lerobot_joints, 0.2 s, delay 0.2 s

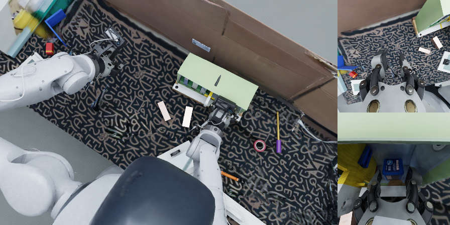R joints -73 -84 49 -76 -73 34 3, 525 -45 70, 96 6 -28, 7 -100 -1, 66. L joints 146 -6 -134 -125 9 15 -34, 399 347 217, 60 -16 -79, -26 -96 0, 28. Camera 185 14 1272, 14 9 -99, 53 -85 0
{"right_j1.pos": -72.7, "right_j2.pos": -84.3, "right_j3.pos": 48.7, "right_j4.pos": -76.1, "right_j5.pos": -72.5, "right_j6.pos": 34.3, "right_j7.pos": 2.8, "right_grip.pos": 55, "left_j1.pos": 145.7, "left_j2.pos": -5.8, "left_j3.pos": -133.8, "left_j4.pos": -124.8, "left_j5.pos": 8.9, "left_j6.pos": 15.0, "left_j7.pos": -34.4, "left_grip.pos": 24}

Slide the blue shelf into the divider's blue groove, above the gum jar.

{"right_j1.pos": -77.2, "right_j2.pos": -81.5, "right_j3.pos": 47.3, "right_j4.pos": -83.2, "right_j5.pos": -74.1, "right_j6.pos": 36.7, "right_j7.pos": 4.7, "right_grip.pos": 54, "left_j1.pos": 145.7, "left_j2.pos": -5.8, "left_j3.pos": -133.8, "left_j4.pos": -124.8, "left_j5.pos": 8.9, "left_j6.pos": 15.0, "left_j7.pos": -34.4, "left_grip.pos": 24}
